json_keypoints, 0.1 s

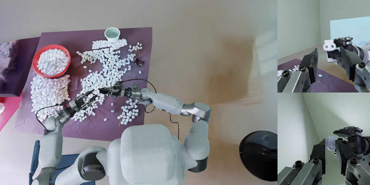R 389 233 281, 3 92 38, -30 37 -88, 18. L 376 261 279, 53 -84 12, -84 -53 5, 34. Camera 34 19 1345, 29 -1 -96, -7 -100 -1
{"right": {"points": [386.0, 121.7, 235.1, 395.0, 225.5, 297.6, 383.7, 239.7, 263.8]}, "left": {"points": [312.1, 361.7, 264.7, 353.5, 246.9, 279.9, 399.0, 275.6, 277.2]}}

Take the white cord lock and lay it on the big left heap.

{"right": {"points": [386.1, 121.6, 235.0, 393.1, 227.9, 291.6, 385.7, 237.1, 269.7]}, "left": {"points": [318.2, 350.6, 266.9, 359.1, 235.8, 282.3, 404.0, 263.6, 279.8]}}
